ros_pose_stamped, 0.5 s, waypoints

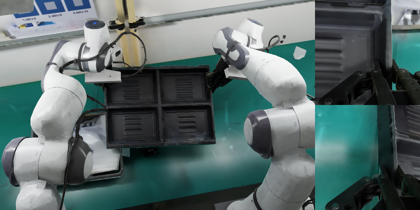R 533 -309 181, -28 40 -87, 1 91 41, 18. L 617 142 196, -17 6 -98, 11 99 4, 20. Camera 2 30 1260, 42 -8 -90, -18 -98 0
right_pose: {position: {x: 0.5326, y: -0.3086, z: 0.1809}, orientation: {x: 0.024, y: -0.967, z: -0.210, w: 0.141}}
right_gripper: {position: 0.0181}
left_pose: {position: {x: 0.6171, y: 0.1421, z: 0.1957}, orientation: {x: -0.051, y: -0.994, z: -0.024, w: 0.089}}
left_gripper: {position: 0.0203}

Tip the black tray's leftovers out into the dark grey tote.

right_pose: {position: {x: 0.5236, y: -0.4011, z: 0.1607}, orientation: {x: 0.024, y: -0.951, z: -0.214, w: 0.221}}
right_gripper: {position: 0.0002}
left_pose: {position: {x: 0.5889, y: 0.0514, z: 0.1583}, orientation: {x: -0.039, y: -0.988, z: -0.021, w: 0.150}}
left_gripper: {position: 0.0001}
